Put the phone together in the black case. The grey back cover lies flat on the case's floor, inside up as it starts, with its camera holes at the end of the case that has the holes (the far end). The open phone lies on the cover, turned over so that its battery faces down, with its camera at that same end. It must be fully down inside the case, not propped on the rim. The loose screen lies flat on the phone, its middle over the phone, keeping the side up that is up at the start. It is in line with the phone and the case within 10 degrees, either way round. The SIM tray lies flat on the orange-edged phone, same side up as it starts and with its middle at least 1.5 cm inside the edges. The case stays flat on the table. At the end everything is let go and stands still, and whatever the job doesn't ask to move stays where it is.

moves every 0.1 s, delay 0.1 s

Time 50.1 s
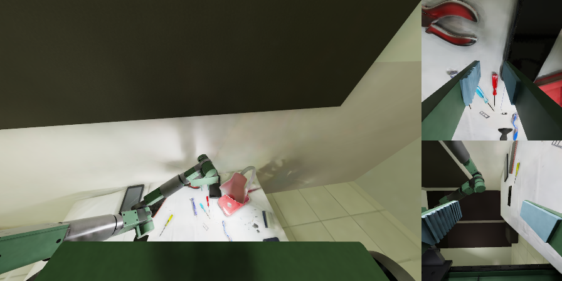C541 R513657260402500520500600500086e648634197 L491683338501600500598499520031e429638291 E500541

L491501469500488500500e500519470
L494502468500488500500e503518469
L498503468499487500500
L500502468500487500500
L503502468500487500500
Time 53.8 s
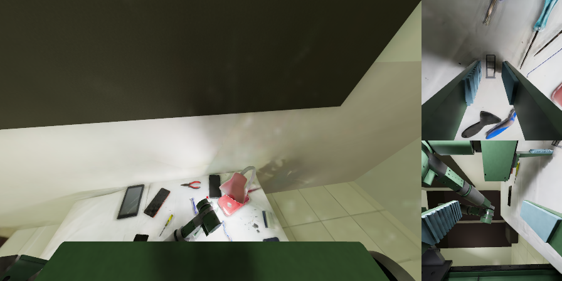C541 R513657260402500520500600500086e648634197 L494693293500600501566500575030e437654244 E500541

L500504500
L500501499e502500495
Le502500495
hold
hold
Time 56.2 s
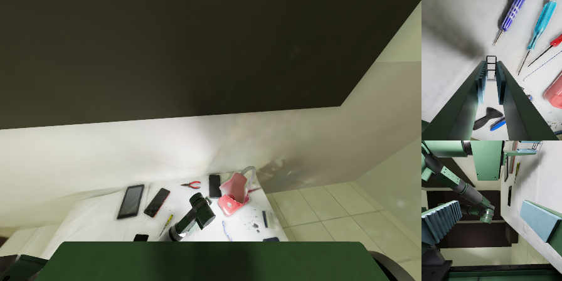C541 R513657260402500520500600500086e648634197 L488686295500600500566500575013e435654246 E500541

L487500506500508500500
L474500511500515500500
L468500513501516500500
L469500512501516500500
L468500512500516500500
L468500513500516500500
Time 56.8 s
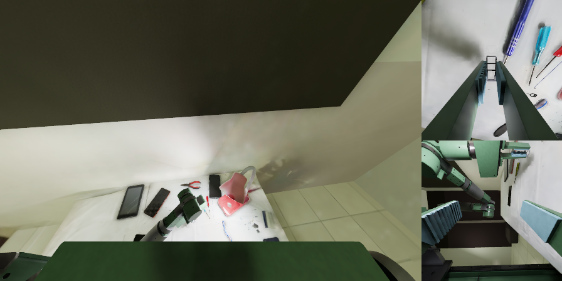C541 R513657260402500520500600500086e648634197 L475686300500600500584499554013e424656251 E500541

L469500513500516500500e474501509
L469500512500516500500e474500509
L469500512500516500500
L468500513501516501500
L469499513501516501500
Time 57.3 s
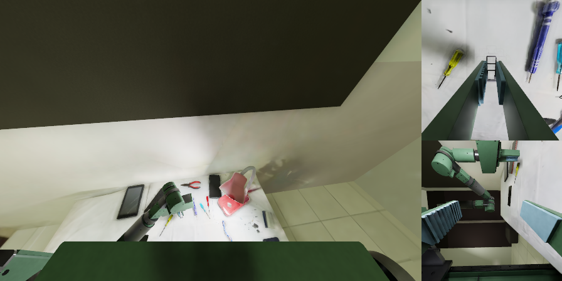C541 R513657260402500520500600500086e648634197 L459686307500600500597500526013e408656257 E500541

L469499512500516500500
L469500512500516500500
L468500512500516500500
L468500513500516500500e455486517
L468500513500516501500e454483517
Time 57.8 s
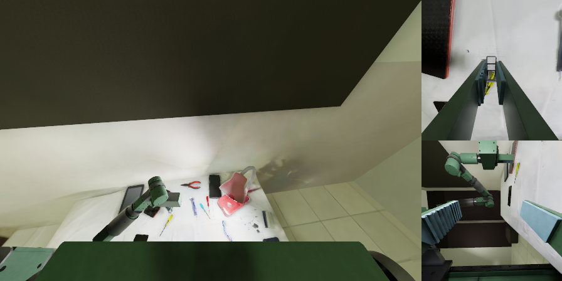C541 R513657260402500520500600500086e648634197 L441686314500600500600499492009e387651264 E500541

L468501513500516501500
L469502512500516500500
L472504511501511500500
L500500500500500500500
L500500500500500500514
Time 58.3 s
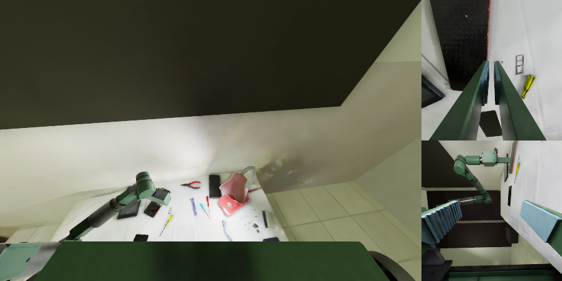C541 R513657260402500520500600500086e648634197 L428686318499600500596501473007e371645268 E500541

L496501503
L494501502500500501491
L500500500500500500487
hold
hold
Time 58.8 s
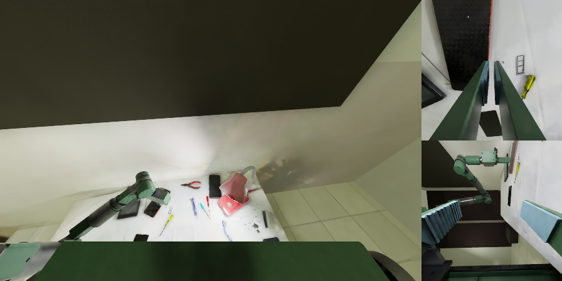C541 R513657260402500520500600500086e648634197 L428686319500600500596500470007e371645268 E500541

hold
L512503495500495500522
L523505491500490500521
L517504493500494500508
L514504495500495500500
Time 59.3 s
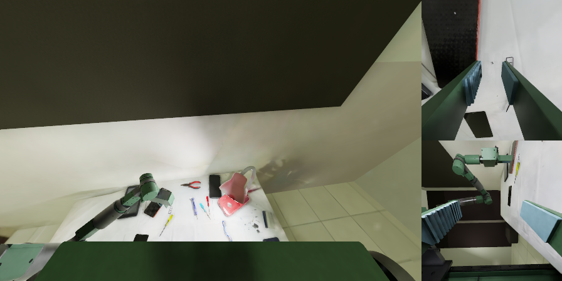C541 R513657260402500520500600500086e648634197 L435687317501600501598499478029e377647267 E500541

L515505494500493500500
L516505493499493500500
L510503496500495500500e505501502
L505505498e498499502
L502508499
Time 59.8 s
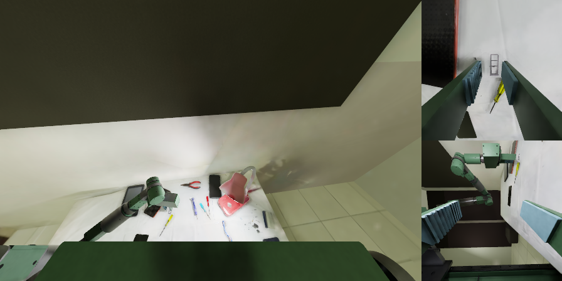C541 R513657260402500520500600500086e648634197 L440690314500600500599500488029e382650266 E500541

L502508499
L502507499500499500500
L502506499
L502506499
L501506499
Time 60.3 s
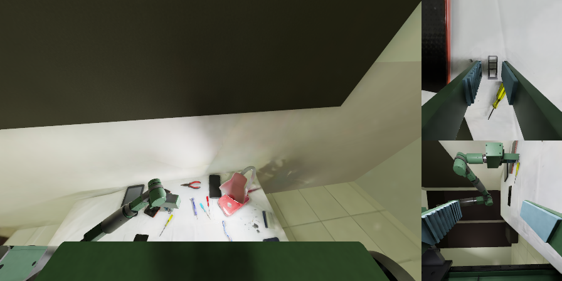C541 R513657260402500520500600500086e648634197 L441693314500600500599500489029e382650265 E500541

L501504500500499500500
L501502500
hold
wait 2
L500502500
L500503500
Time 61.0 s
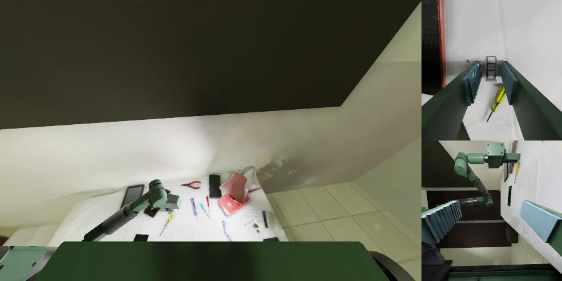C541 R513657260402500520500600500086e648634197 L441694314500600500599500490029e382650265 E500541

L500502500
hold
L500501500500500500479
L500501500500500500479
L500501500500500500493
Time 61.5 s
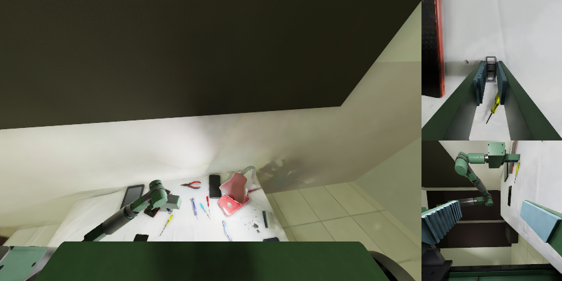C541 R513657260402500520500600500086e648634197 L441695314500600500599500490013e382650264 E500541

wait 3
L500497500500500500504
L500494500
L495489503
L491486505
L488484507
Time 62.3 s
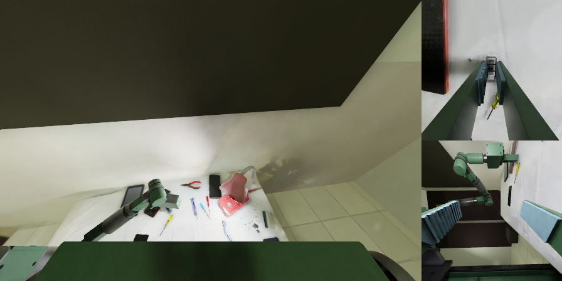C541 R513657260402500520500600500086e648634197 L440691315500600500599500490013e381650265 E500541

L485482508
L491489506
L497497502
hold
hold
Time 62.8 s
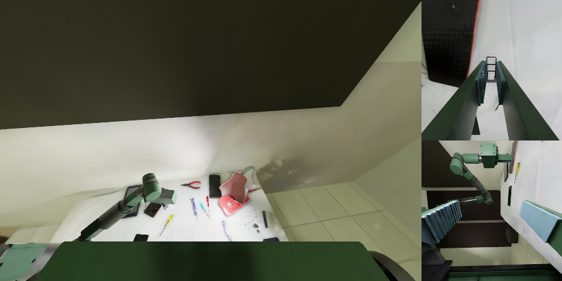C541 R513657260402500520500600500086e648634197 L436686317500600500600500491013e377647268 E500541

L488501504500508500500
L476502508500515500500
L472503509500513500500
L477504508500510500500
L481504506500508501500
L490502503500504501500
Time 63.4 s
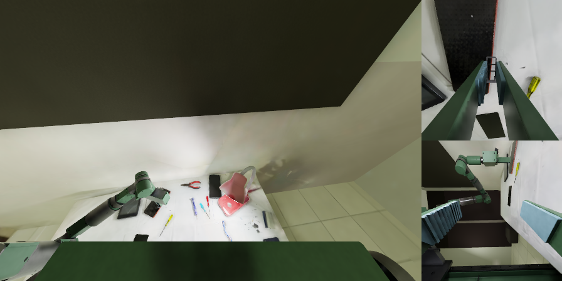C541 R513657260402500520500600500086e648634197 L425688320500600500595500468013e367643269 E500541

L493503503
L492505503
L491505502
L493504502
L494504501
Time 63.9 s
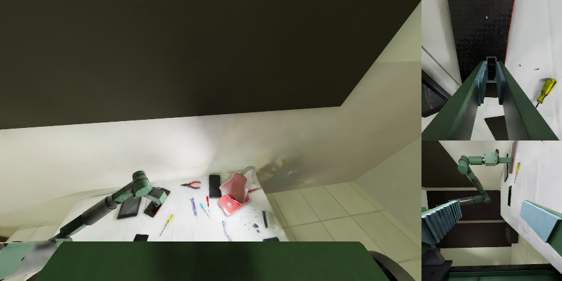C541 R513657260402500520500600500086e648634197 L421689322500600500595501467013e364641268 E500541

L495503501
L495503502
L495503502
L496503501
L498502500
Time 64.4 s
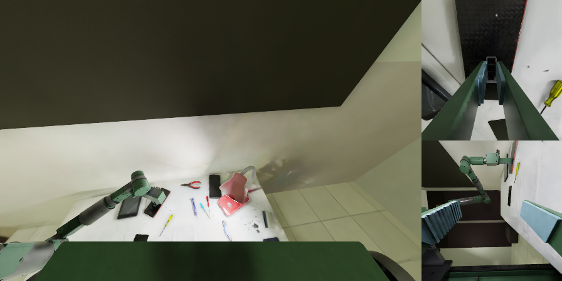C541 R513657260402500520500600500086e648634197 L419691323499600500595501467013e362640268 E500541

hold
hold
hold
L500500500500500500514
L500500500500500500513
L500500500500500500505
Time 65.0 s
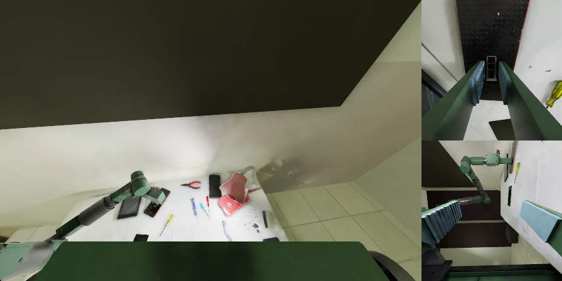C541 R513657260402500520500600500086e648634197 L419691323499600500595501468026e362640267 E500541

hold
hold
hold
L500490497500499500540
L499480493500499500540
L498485483500497500540
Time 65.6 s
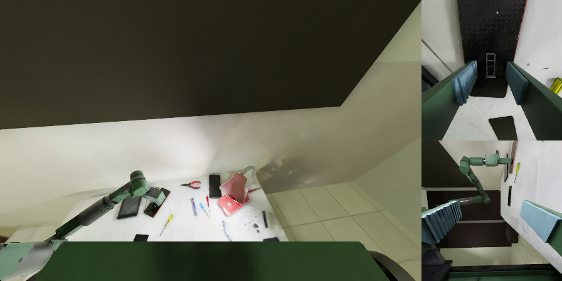C541 R513657260402500520500600500086e648634197 L419687321500600500595500468061e361641266 E500541

L497495474500496500524
L495500469500496500509
L495500468500495500500
L495500467499495500500
L495501467499495500500
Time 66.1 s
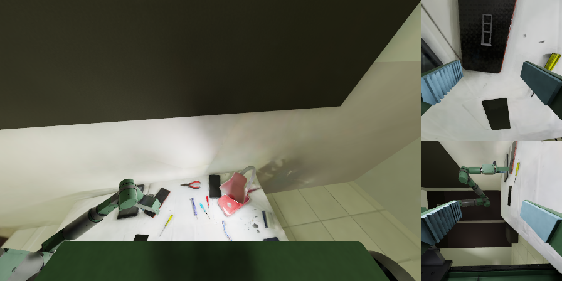C541 R513657260402500520500600500086e648634197 L417685306500600500597500477085e358642256 E500541

L495501467500495500500
L495501467500495500500
L495500467500495500500
L495500467500495500500
L496501470499496500500
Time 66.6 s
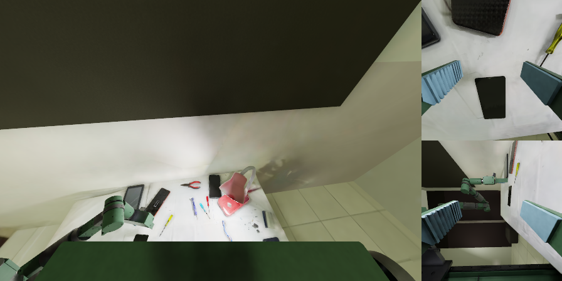C541 R513657260402500520500600500086e648634197 L414685291500600501599500485085e355642242 E500541

L497501475499497500500
L497500480500497500500
L498500488
L499501491
L499501490500498500500
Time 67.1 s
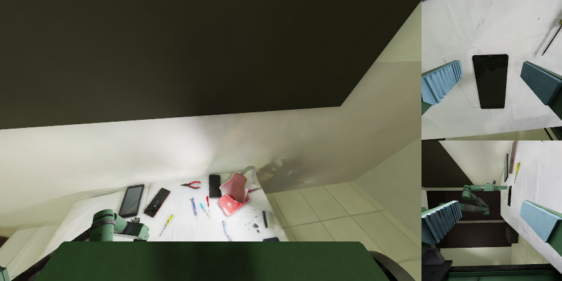C541 R513657260402500520500600500086e648634197 L413685281500600500599500490085e353641232 E500541

L498500490
L499500492
L499500493500499500500
L499500494
L499500494500499500500e495496497
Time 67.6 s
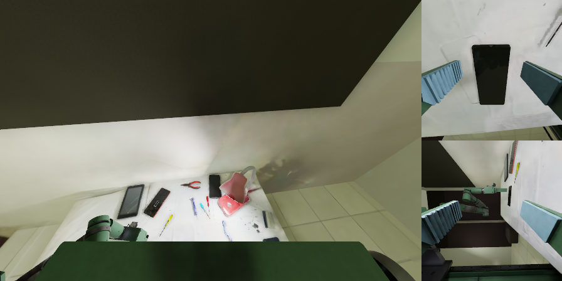C541 R513657260402500520500600500086e648634197 L412685276500600500600500492085e352640227 E500541

L499501494e494496498
L499501495500499500500
L500500498
hold
hold
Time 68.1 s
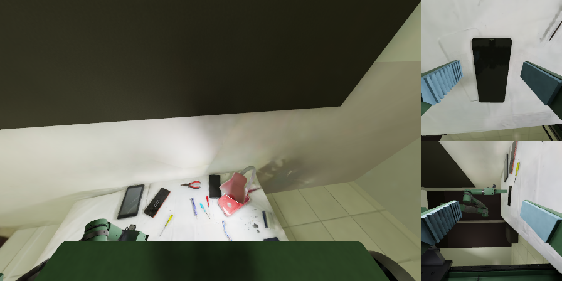C541 R513657260402500520500600500086e648634197 L412685274500600500600500493085e350639225 E500541

hold
L500508497
L500514494
L499513493
L499507496
L500506497
L500508497
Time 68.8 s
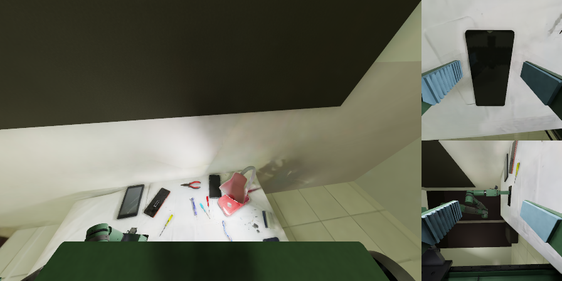C541 R513657260402500520500600500086e648634197 L412690272501600500600499494085e349638222 E500541

L500507497
L499506498
L500506498
L500506498500499500500
L500506498
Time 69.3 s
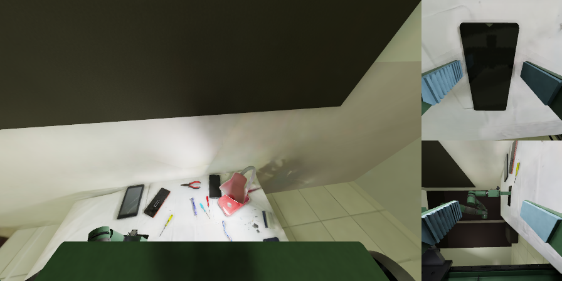C541 R513657260402500520500600500086e648634197 L412693271501600500600499494085e349637220 E500541

L499504498
L500501499
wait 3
L500501500
L500502500
L500502500
hold
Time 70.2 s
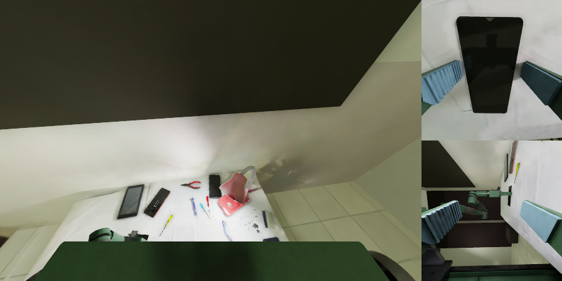C541 R513657260402500520500600500086e648634197 L412695270501600500600499495085e349637219 E500541

L500501500500500500480
L500501500500500500480
L500500500500500500492
hold
hold
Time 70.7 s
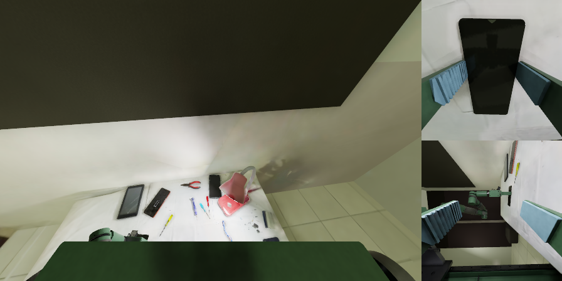C541 R513657260402500520500600500086e648634197 L412694271500600500600500495070e350637220 E500541

hold
L500497500500500500506
L500494500
L504490503
L508486507
L511483511
L513482512
L509490508
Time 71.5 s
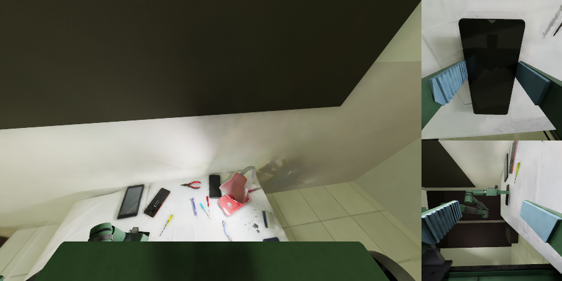C541 R513657260402500520500600500086e648634197 L415687274500600500600500495069e354641224 E500541

L503497503
hold
hold
L510500510
L520499520
L526498525
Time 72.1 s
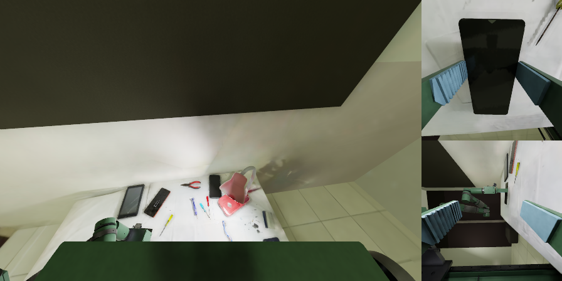C541 R513657260402500520500600500086e648634197 L419686277500600500600500495069e359645230 E500541

L525498525500499500500
L525498524
L525497524
L525498524501499500500
L525498525
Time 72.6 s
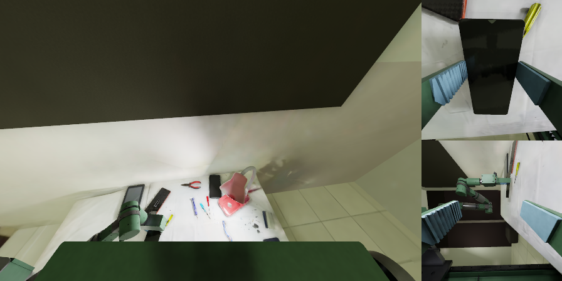C541 R513657260402500520500600500086e648634197 L432685289500600500600500496070e375652245 E500541

L525498524
L525497524
L525498524500499499500
L525498524
L524497524
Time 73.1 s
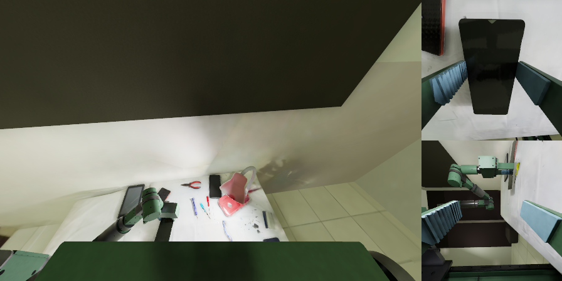C541 R513657260402500520500600500086e648634197 L446685302500600500600500497070e390653259 E500541

L524497524500499500500
L525498524
L525498524
L525497524
L525497523501499500500
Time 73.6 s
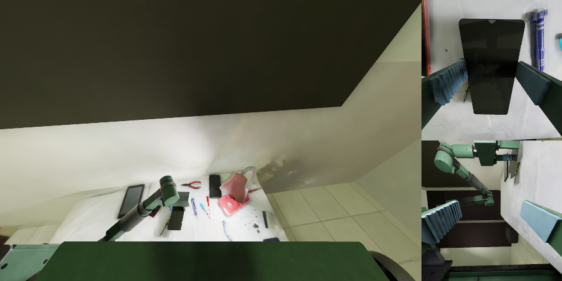C541 R513657260402500520500600500086e648634197 L458684315499600500600500498070e403652270 E500541

L525498523
L525498524
L525497524500499500500
L524497524
L525497524
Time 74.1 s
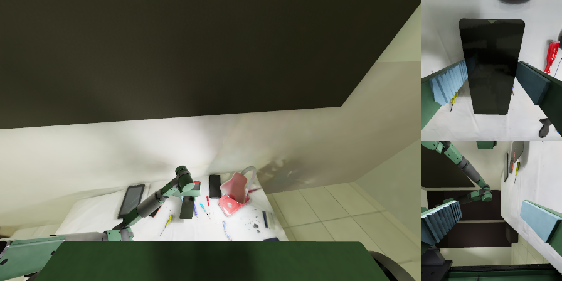C541 R513657260402500520500600500086e648634197 L471683327499600500600501500070e414647280 E500541

L525497523
L525497523500499499500
L525498524
L525498524
L525497523
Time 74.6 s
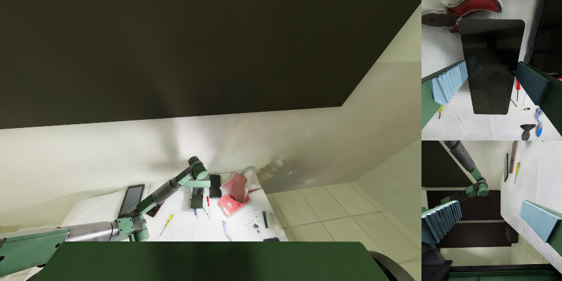C541 R513657260402500520500600500086e648634197 L484682339500600500600500501070e426640290 E500541

L525499522
L525500522500499500500
L525503520e516480519
L526505519e515479519
L523508517
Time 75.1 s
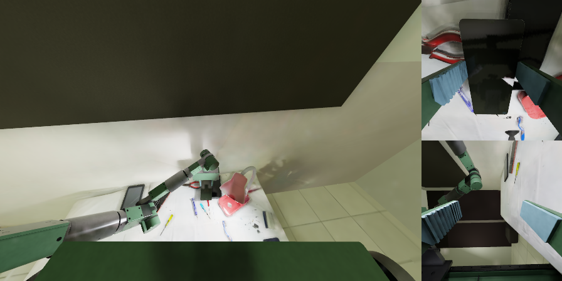C541 R513656260402500520500600500086e648634197 L497684350500600500600500502070e435631298 E500541

L520508513
L516507509
L509504505
L507504504
L508505505e502491508
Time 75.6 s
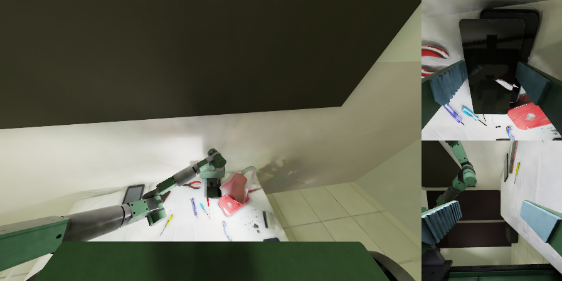C541 R513656260402500520500600500086e648634197 L504688354500600500600500502070e442625302 E500541

L508504505e502490509
L506503504
L505503503
L505502503
L505503503
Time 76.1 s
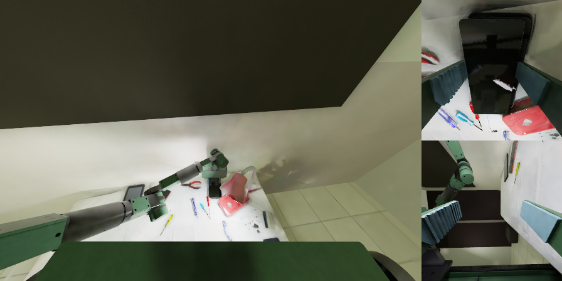C541 R513656260402500520500600500086e648634197 L507689356500600500600500502069e444622304 E500541

L505503502
L504502502
L502501501
hold
hold
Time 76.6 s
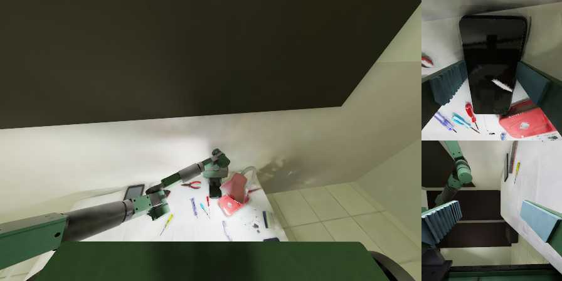C541 R513656260402500520500600500086e648634197 L509690357500600500600500502069e445621304 E500541

hold
L500500501501500500514
L500500500500500500514
L500500500500500500505
hold
hold
